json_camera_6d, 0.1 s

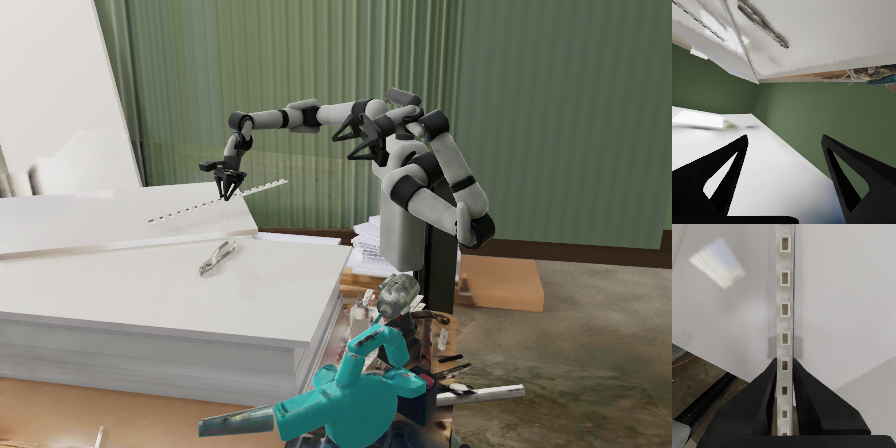R -359 -88 2035, -21 97 11, -72 -22 66, 18. L 20 -195 1585, -88 46 -14, 42 59 -69, 89. Camera 880, 0 -94 -34
{"right": {"position": [-0.359, -0.088, 2.035], "rotation": [-0.666, -0.060, -0.744, -0.717, -0.225, 0.660], "gripper": 0.018}, "left": {"position": [0.020, -0.195, 1.585], "rotation": [0.236, 0.668, 0.705, 0.417, 0.586, -0.695], "gripper": 0.089}}

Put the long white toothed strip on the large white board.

{"right": {"position": [-0.379, -0.107, 2.062], "rotation": [-0.732, -0.104, -0.674, -0.636, -0.253, 0.729], "gripper": 0.000}, "left": {"position": [0.020, -0.195, 1.585], "rotation": [0.236, 0.668, 0.705, 0.417, 0.586, -0.695], "gripper": 0.089}}
